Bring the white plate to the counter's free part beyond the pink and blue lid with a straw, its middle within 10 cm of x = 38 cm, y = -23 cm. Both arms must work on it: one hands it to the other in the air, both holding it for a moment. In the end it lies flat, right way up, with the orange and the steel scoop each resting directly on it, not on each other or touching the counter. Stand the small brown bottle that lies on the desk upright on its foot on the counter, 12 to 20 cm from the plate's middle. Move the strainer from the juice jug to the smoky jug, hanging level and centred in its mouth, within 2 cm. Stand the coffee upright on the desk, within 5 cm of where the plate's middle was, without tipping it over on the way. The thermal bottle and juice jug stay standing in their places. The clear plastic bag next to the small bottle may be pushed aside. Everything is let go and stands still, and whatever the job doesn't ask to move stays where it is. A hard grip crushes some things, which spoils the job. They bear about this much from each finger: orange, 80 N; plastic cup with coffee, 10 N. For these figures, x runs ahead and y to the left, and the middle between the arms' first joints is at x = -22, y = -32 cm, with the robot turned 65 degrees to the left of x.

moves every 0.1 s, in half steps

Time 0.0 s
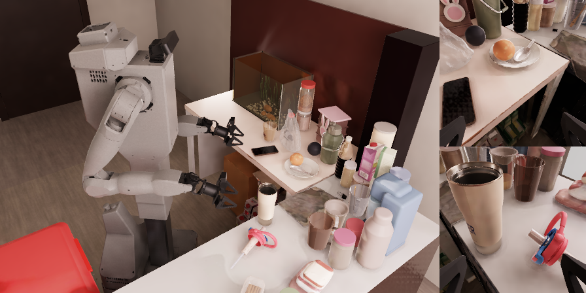C534 R517788571593535490490497401089e359780594 L530790694593535489488500401089e371780707

L506502499504502500460
L510506499508504501460
L524512495518508500460
L537514492526510499465
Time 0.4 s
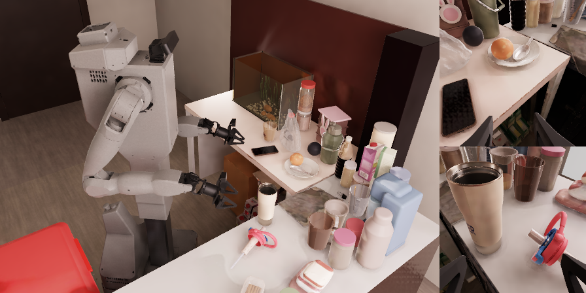C534 R517788571593535490490497401089e359780594 L532792693592536488485507401031e374780711

L547518493532514500480
L553520492536516502495
L556520494538516500500
L556518494536516500500
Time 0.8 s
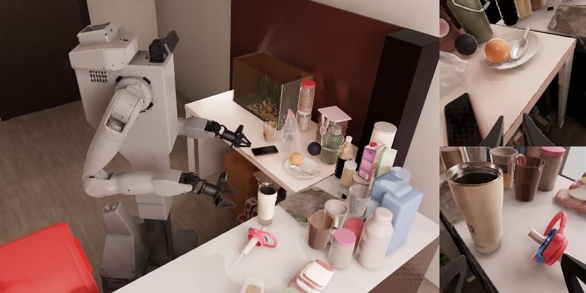C534 R517788571593535490490497401089e359780594 L541797690591540488474530408018e387783722

L556520494536516500500
L556518496538516500500
L556518496538514500500
L558516498536514500500
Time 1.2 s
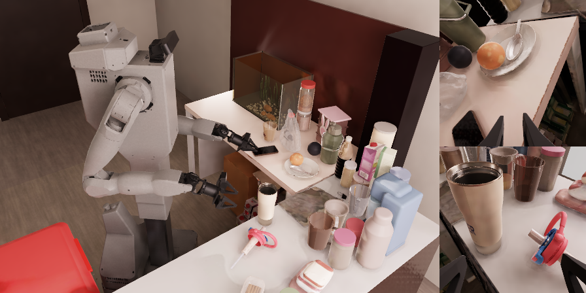C534 R517788571593535490490497401089e359780594 L551803686589545488463551422018e401783732

L558516496536516500500
L558516498538516498500
L559516502538514498500
L559516502536514500500
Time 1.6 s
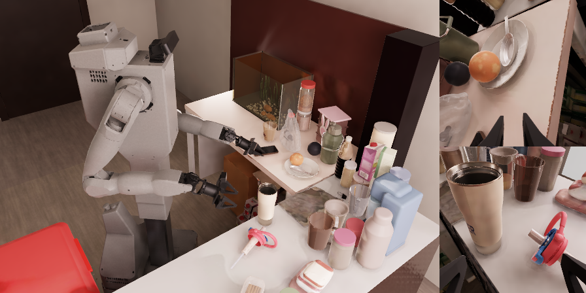C534 R517788571593535490490497401089e359780594 L560808683587548488454568443018e416781740

L557514502536514498500
L557514506538514498500
L555518508538514500500
L555516508536514498500
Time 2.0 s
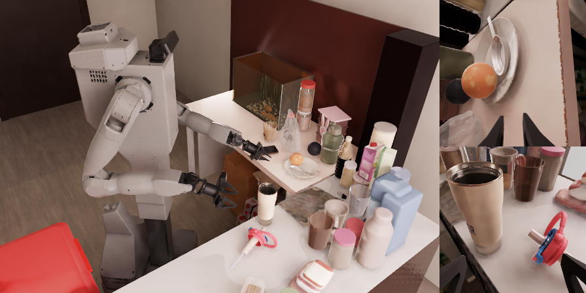C534 R517788571593535490490497401089e359780594 L569814681585552491448579468018e430778744

L540502512522506496500e538492502
L534502512520506498500e530494499
L527514507522508500500
L526520495522510502500
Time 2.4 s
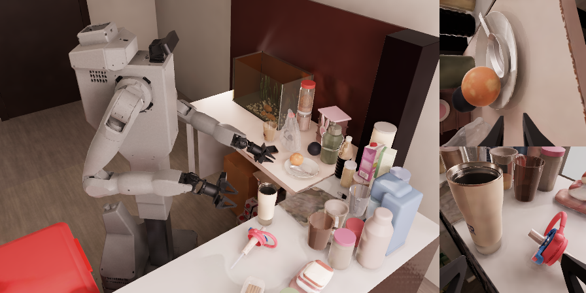C534 R517788571593535490490497401089e359780594 L574818682585553494447583483018e437776745

L523500506512504499500
L523494511510504497500
L521500512514504496500
L517508508514506498500
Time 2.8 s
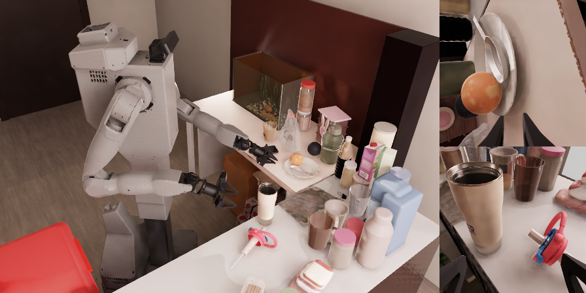C534 R517788571593535490490497401089e359780594 L577819682585553495447584492018e442775745

L519502504512504499500
L517500506510504499500e511500495
L517500506510504499500e509500493
L515502506510502499500
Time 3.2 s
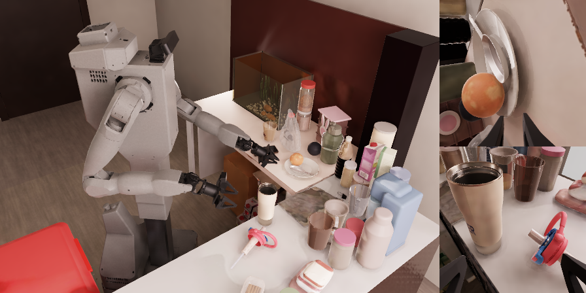C534 R517788571593535490490497401089e359780594 L580820683584553497447584500018e444775745

L508504501506502499500
L508496497
L506494501
L506494503
L506494501
L504494502
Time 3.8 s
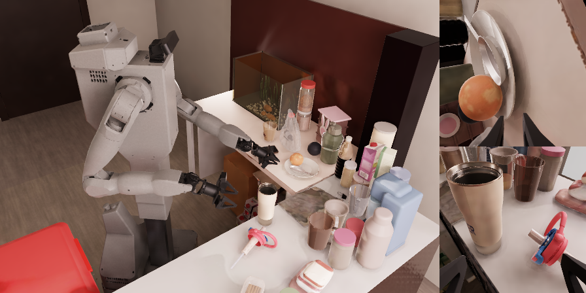C534 R517788571593535490490497401089e359780594 L580821683584554497446584502018e445775744

L504494502
L502496502
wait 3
L508506499
L516514496
L526524495
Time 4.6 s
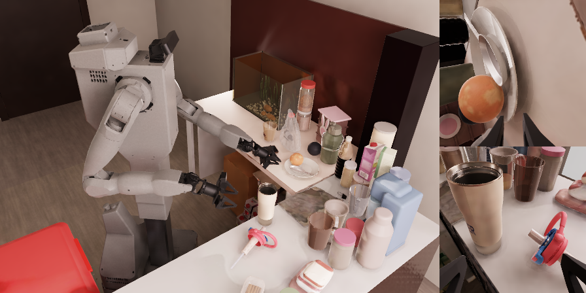C534 R517788571593535490490497401089e359780594 L583822684585553497447585502018e446775743

L531528491
L531524491
L531518491
L529512493
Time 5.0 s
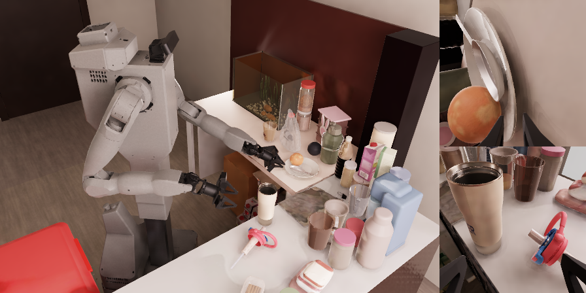C534 R517788571593535490490497401089e359780594 L589827683585553497447585502018e450775738

L527510493
L524508495
L520506496
L511504495500500500482
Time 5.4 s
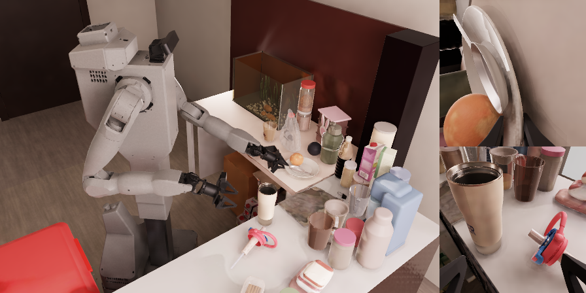C534 R517788571593535490490497401089e359780594 L593828683585553497447585502012e454775735

L504502496500500500482
L502498498498500500495
L500500498498500502495
L500500496500500502495
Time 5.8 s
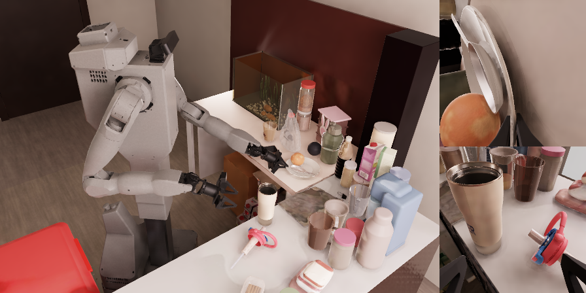C534 R517788571593535490490497401089e359780594 L594828683585553497447585502006e454775735

L498492496500500498495
L496486498500500496495
L490472499499500490495
L488462501498500486495
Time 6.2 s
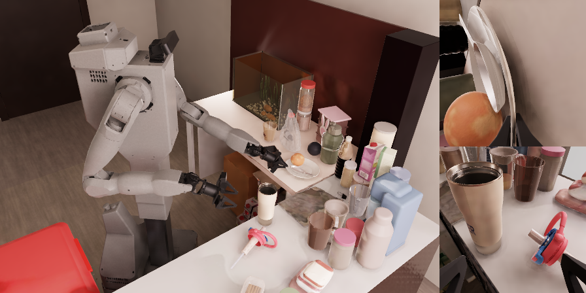C534 R517788571593535490490497401089e359780594 L592826679586551495449586501005e453776735

L493462507500500484496
L504460514502498484496
L513460513501496488496
L515468508501498490496
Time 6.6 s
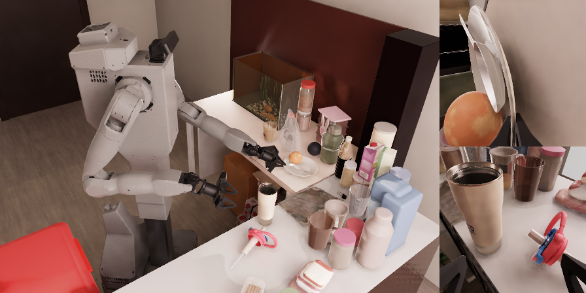C534 R517788571593535490490497401089e359780594 L590824680588548495452588501005e450776737

L513476505501500492496
L513478505501500492496
L513478505501498492496
L513478507501498492496
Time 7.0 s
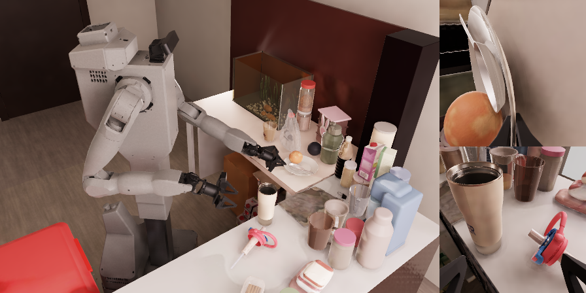C534 R517788571593535490490497401089e359780594 L590823680588547496453588501005e450776737

L509482505
L506486503
L506490501
L502496502
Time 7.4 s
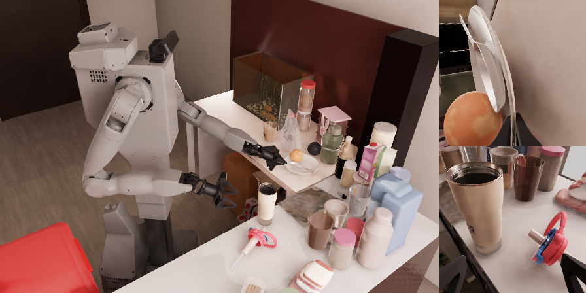C534 R517788571593535490490497401089e359780594 L591821681589545496455589501005e450776737

hold
hold
hold
hold
R499502506504500502460 L494498497500502500496
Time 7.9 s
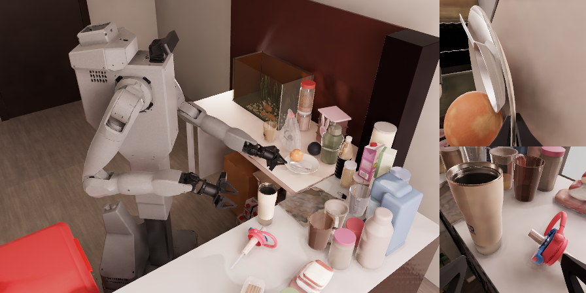C534 R517788571593535490490497401082e359780594 L591821681589545496455589501005e450776737

R497504510508500503460 L487494495500504500496
R496508523519500506460 L471490489500510500496
R494510535527500507472 L456488483500516502496
R493512545533502510487 L441490476500522504496
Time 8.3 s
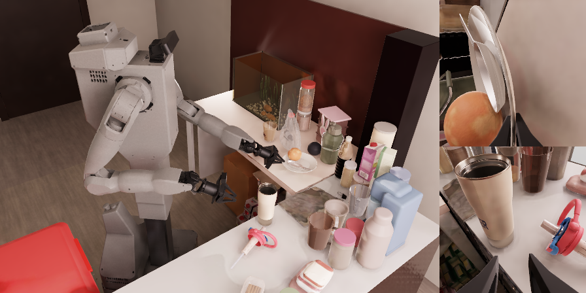C534 R516790576591541495490511401027e360780598 L586817678589544490456590504005e447775742

R491512547538502512500e505500530 L435490475500524504496
R491512549540502512500e504500522 L433490475500522502496
R493514545533500510500 L431492477500522502496
R491516545536500512500 L431496473500524502496
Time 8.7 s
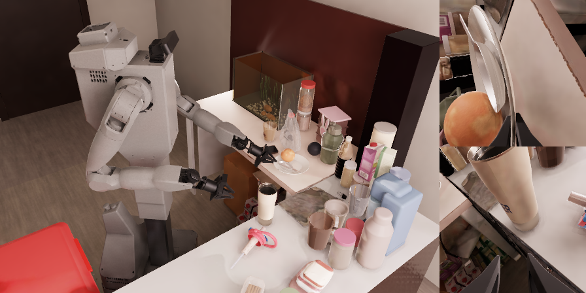C534 R513794586587549507487536408025e360779605 L573813673587544476458590511005e441772752

R491514549538502512500e505498528 L429500474500524502496
R493512549538502512500e504498516 L431502475500524502496
R493514545534500512500 L431502473500524502496
R493516545536500512500 L431504473500524502496
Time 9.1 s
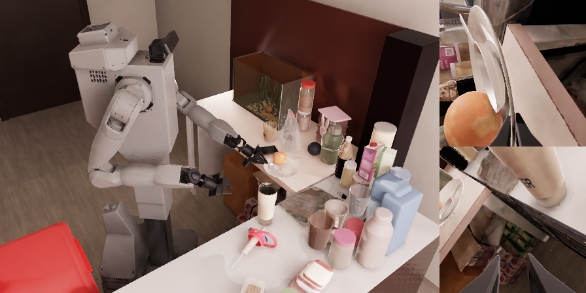C534 R512796596583553520483558420025e362779611 L560812668581544462460590518005e436768759

R493514549540502512500e508496533 L431504473500524502496
R493514549538502512500e504496520 L429504476500524502496
R491518545534500512500 L429504476500524502496
R497520549536502512500 L431504473500524502496
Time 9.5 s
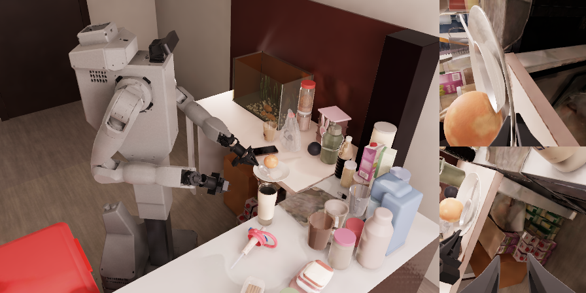C534 R510799605578552534476575439025e363778617 L547812663574544449464590525005e432765766

R504510534523502508500e505500506 L456506485500514502496e485492514
R506510532523502508500e502506486 L456504485500514502496
R501508512513500505500e496508464 L471504491500508502496e491494509
R508518519517500506500 L460500480498514502496
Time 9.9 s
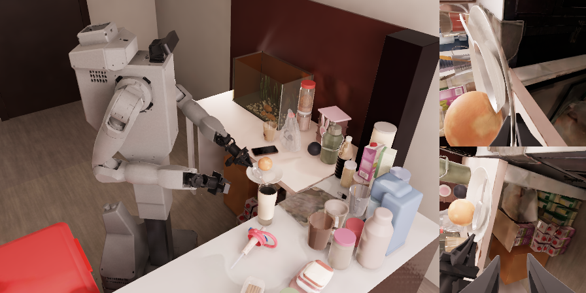C534 R510802611576550541471583451025e365778619 L540812660569544443466590528005e430762769

R512518533523500508500 L454504481498516502496
R516518534523500508500e515508494 L452506483498516502496
R517512530519500504500e509512471 L460508486500510504496
R512516515511500505500 L468506487500508504496
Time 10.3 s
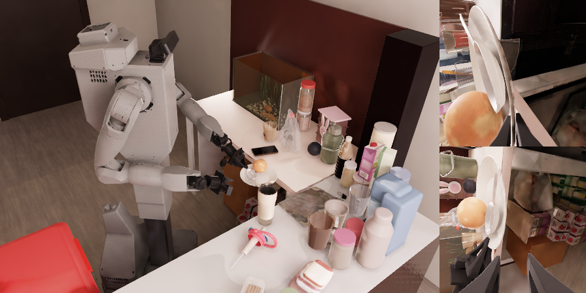C534 R513805618574547548468588464025e367780618 L533812657564544437468590531005e429761771

R509516507509502505500 L475502489498508502496
R512506517512500503500e502510460 L477504490498508502496
R510506515510500503500e497514438 L477506492500506502496
R506510503e497514432 L481504492
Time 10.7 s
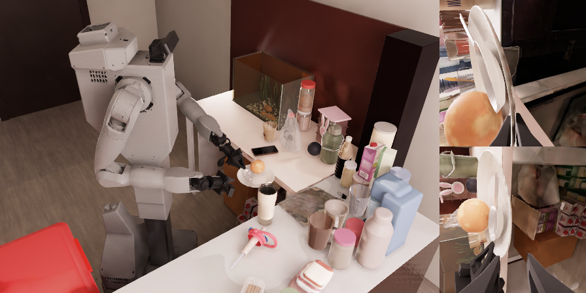C534 R515806621573544552466590471025e368781613 L530812656562544435470590532005e428760772

R504514498502500504500 L481504490498506504496
R507508507506500503500 L481506492498506504496
R508504513506500501500e502508449 L481506494498504504496
R505500508e498508446 L487504495
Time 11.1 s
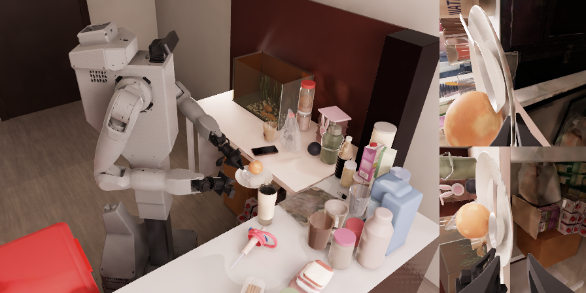C534 R516807623573543553465590475025e368782608 L528812655560544433471590533005e428759772

R500504496e497506456 L489504495
R501506488 L491504495
L491504495
L494502497
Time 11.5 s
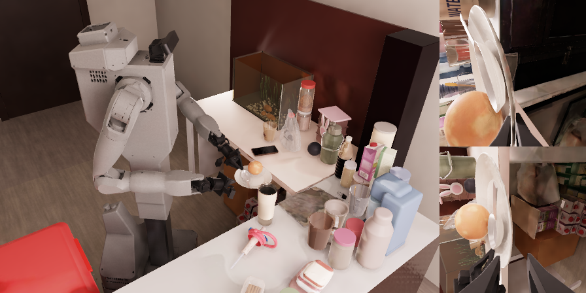C534 R516808622573544553465590474025e368783603 L527812655559544433470590533005e428759772

L496502498
hold
hold
R507504505
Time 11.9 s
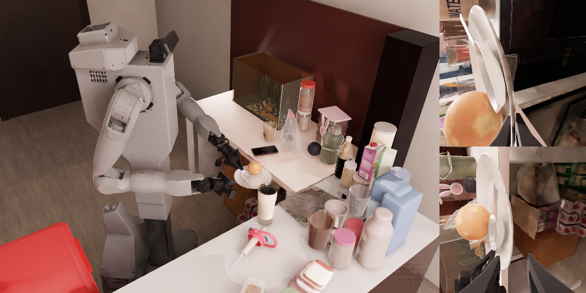C534 R516808622573544553465590474025e368783602 L527812655559545433470590533005e428759773

R513508511502500502500
R524512519e521510453
R527510523e524512443
R519510512
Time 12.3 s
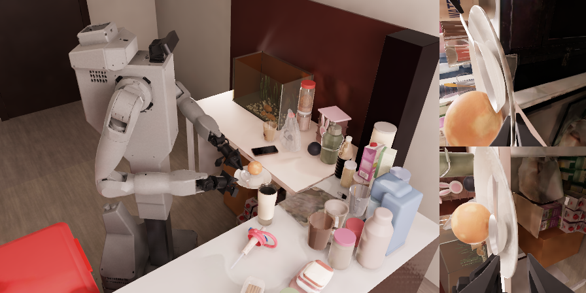C534 R520810627572544554464590475025e372784598 L527812655559545432470590533005e428759773

R520512498
R517508506
R513506511e514504480
R511502511e512504479
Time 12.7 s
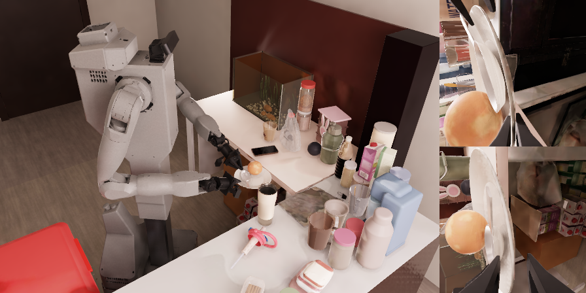C534 R523812629572544553463590475025e375785596 L527812655559545432470590533005e428759773

R511504505
R512506501
R513504505
R508502503502500500474
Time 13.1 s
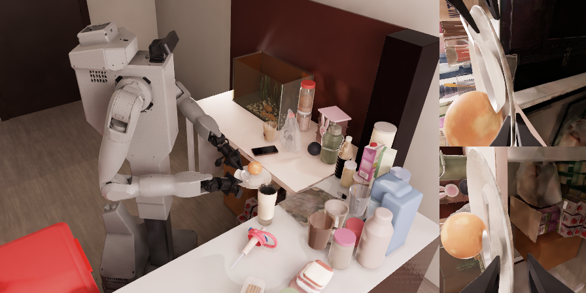C534 R525813629572545553463589474018e377786595 L527812655559545432470590533005e428759773

R504500504502500500474
R500498502502500498489
R500498502500500500495
R500498502502500500495
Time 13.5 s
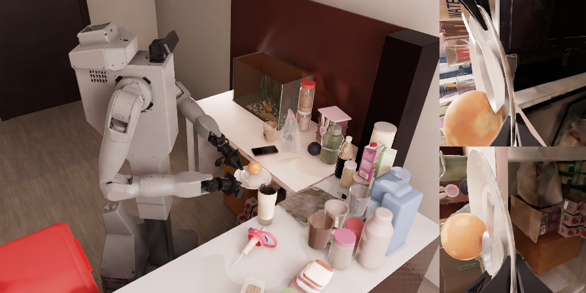C534 R525813629572545553463590475005e377786595 L527812655559545433470590533005e428759773

R500498502502500498495
hold
hold
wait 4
L500500500500502500522
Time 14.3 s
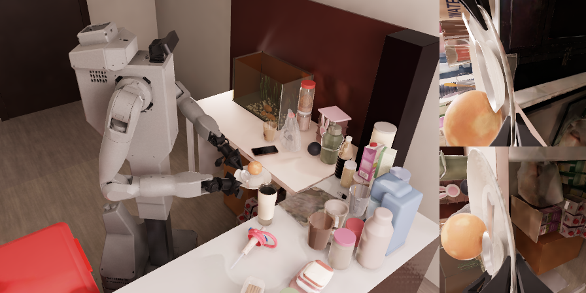C534 R525813629572544553464590475005e377786595 L527812655559544432470590532007e428759773

L500500500500502500522
L500502500502500500516
R500494502 L500508504
R502492502 L500508504
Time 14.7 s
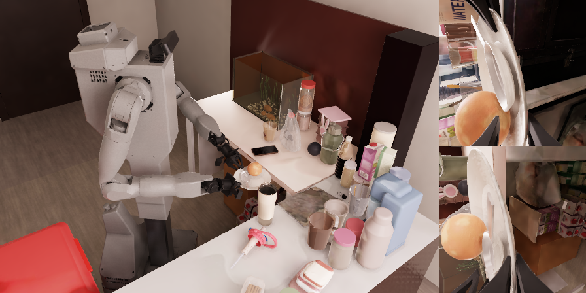C534 R525815629572545553463589474005e377786595 L527811654558543431471590532026e428759773

R502492502 L501508506
R502494500 L500506504
R502494500 L500504502
R502494500
R502494500 L493496509
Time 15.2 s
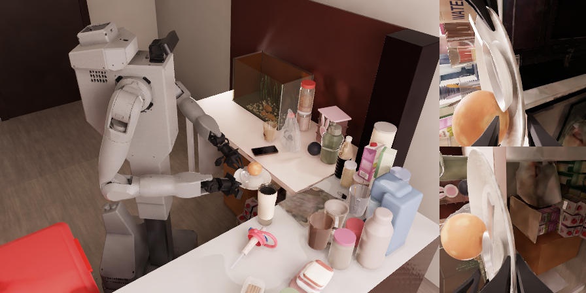C534 R525814629572545553463589475005e377786595 L527811654559544432471590532026e428758773

L486490516
R495498494 L472482535
R489498489500504500495 L461478549
R473500477500510500495 L464484560492492505540
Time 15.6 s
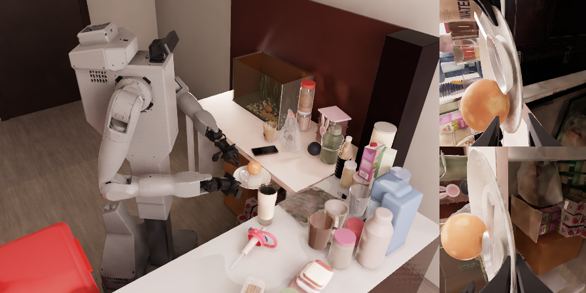C534 R524813628573544552464590475005e375785595 L523806661560542432471591531033e425753779

R462502464500514500495 L477492565485484506540
R449506453498518502495 L491506563481478508540
R441508454498518502495 L498518559477476511530
R439504454500520500495 L508518557473474509518
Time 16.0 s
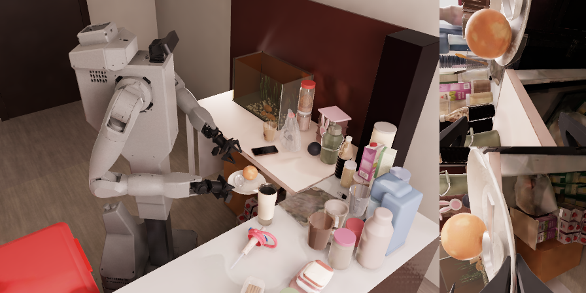C534 R514813619579544543461590480005e363781596 L523805673569534436464593511087e418747784

R441504454500520500495 L508518557473472509506
R441504454500520500495e430466502 L508518555473472509500
R441504454500518502495e434464499 L506518552473474509500
R440504452498518502495 L506518552473474509500
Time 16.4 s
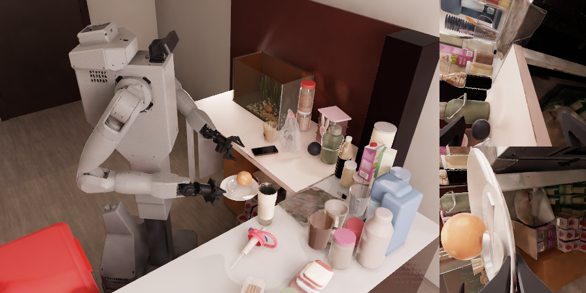C534 R504813610584544531459590486005e350775597 L527807686580526445460590485089e412748784

R440504450498520500495 L508516553473474509500
R442504452498520500495 L508516551471474509500
R441504454500518502495 L508514551471472509500e458520481
R444504450500520500495e446460502 L508514551471472509500e457522477
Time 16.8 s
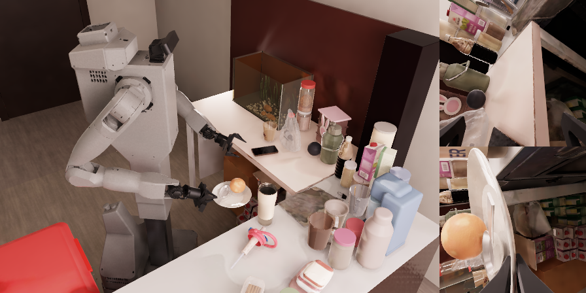C534 R493813600588543519458590491005e339767599 L531808697588521458461583459089e406750781

R446502446500520500495e450460500 L505516550471472509500
R447504443498518502495 L508518551471474509500
R449506441498518502495 L510514553473474507500
R453506443498520500495 L512512555472472505500
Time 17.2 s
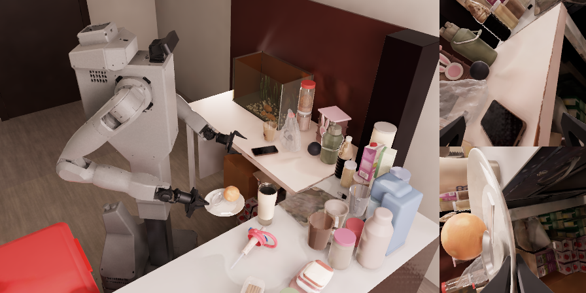C534 R483813588590543507457590496005e331761600 L534810709594519471467570437089e400754777

R455506443498520500495 L510512553471472507500
R459506440500520502495e472474499 L508514551471472509500
R463506436500520502495e477476492 L510512551471472507500
R466506433498518500495 L512512553470472505500
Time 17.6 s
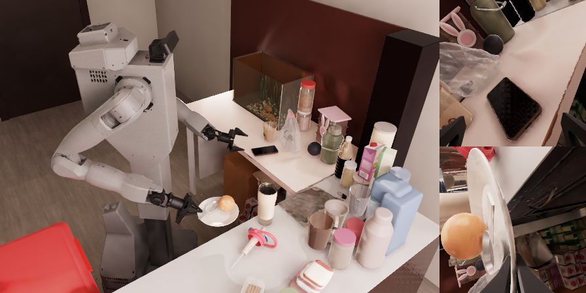C534 R476813576590543495457590504005e326756602 L537812720597520487478554418089e395758773

R466506431496518500495 L512514553471472507500
R470508433498520500495 L510514553473472507500
R471512435500520502495 L512512553473472507500
R476512430498518502495e498498498 L512514555473472507500
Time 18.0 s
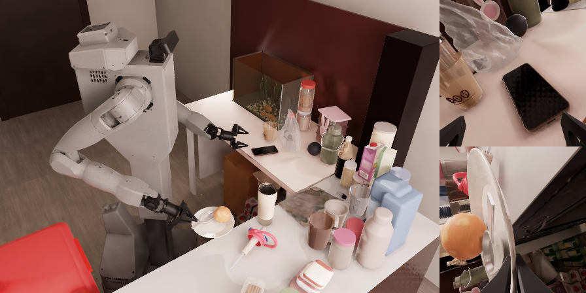C534 R471814562588543482458590510005e325755603 L540813731597523502493535407089e393762767

R478510430498518502495e499500492 L512514555473472507500e485532455
R480510430498516500495 L519518558473470507500e493534453
R482508428496518500495 L522520556471470507500
R484508427496518502495 L528522555471474507500
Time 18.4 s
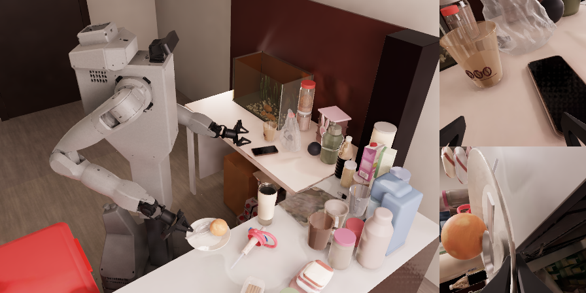C534 R467816547585543471459590514005e326755603 L544817743594531516511516402089e392768759

R486508429498518502495 L533516559472474505500
R484510429498516502495 L538516556478476504500
R484512427498518502495 L544516549480478504500
R484520429498516502495 L550512537486486504500
